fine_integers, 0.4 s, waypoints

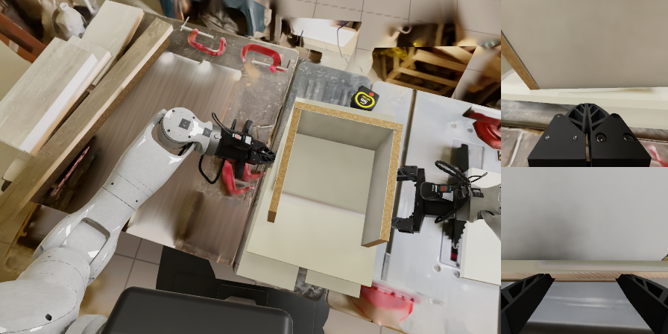R 347 -311 33, 8 85 -52, 100 -10 0, 89. L 408 -44 27, 3 -90 -44, -99 2 -10, 0. Camera 107 -28 801, 33 5 -94, 15 -99 0
34733,-31060,3307,-16867,-15341,-9523,8942,40818,-4413,2700,14945,-16240,10386,0

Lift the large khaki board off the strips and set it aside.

35449,-30037,4185,-16659,-15366,-9843,8939,40686,-5208,3728,14639,-16136,10630,0
